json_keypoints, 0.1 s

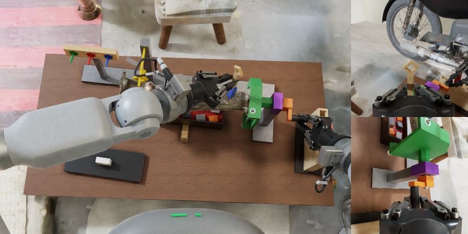R 460 -297 311, 63 25 -74, 77 -6 64, 19. L 511 -99 446, 49 -73 -47, -83 -56 0, 12. Camera 135 35 1289, 31 1 -95, 4 -100 0
{"right": {"points": [384.1, -327.4, 399.6, 444.5, -296.0, 298.9, 474.6, -298.3, 323.8]}, "left": {"points": [452.3, -10.9, 501.3, 498.3, -108.0, 445.6, 524.6, -90.3, 445.4]}}

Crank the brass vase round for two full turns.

{"right": {"points": [386.2, -326.9, 403.7, 449.0, -295.0, 304.9, 475.9, -297.1, 327.6]}, "left": {"points": [452.3, -11.0, 501.5, 503.1, -104.8, 445.7, 519.7, -93.6, 445.6]}}
